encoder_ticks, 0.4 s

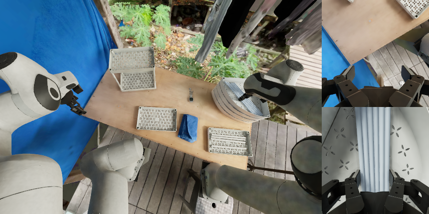R joints -12 3 2 -135 0 139 83, 499 -367 168, 1 0 -100, -66 75 -1, 50. L joints 31 -49 17 -153 13 105 32, 189 521 331, 0 0 -100, -62 -79 0, 85. Camera 60 87 922, 33 7 -94, 21 -98 0
1906,2084,2074,509,2053,3628,2997,50,2406,1488,2240,304,2196,3243,2416,85

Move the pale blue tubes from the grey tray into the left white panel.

1909,2080,2069,513,2047,3611,2994,11,2406,1488,2240,304,2196,3243,2416,85
